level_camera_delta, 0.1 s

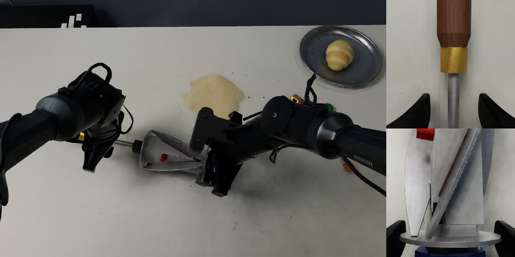R 28 598 264, -48 87 11, 24 1 97, 79. L -181 602 317, -18 96 20, 24 -16 96, 45. Camera 640, 0 87 49, 100 0 0

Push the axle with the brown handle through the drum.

R500500500500500500458 L500500500500500500501
